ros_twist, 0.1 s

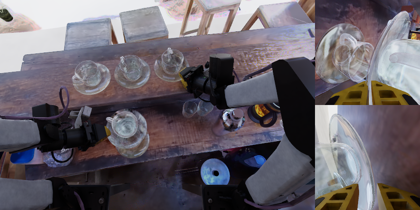R 414 -102 163, 62 52 -58, -45 -37 -81, 19. L 199 169 139, 28 -74 -61, 22 -57 79, 2. Camera 57 -1 708, 40 -1 -92, 0 -100 1

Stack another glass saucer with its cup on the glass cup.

right_twist: {linear: {x: 0.004, y: 0.000, z: -0.001}, angular: {x: 0.00, y: 0.00, z: 0.00}}
right_gripper: {position: 0.020}
left_twist: {linear: {x: 0.000, y: 0.000, z: 0.000}, angular: {x: 0.02, y: -0.05, z: 0.02}}
left_gripper: {position: 0.000}
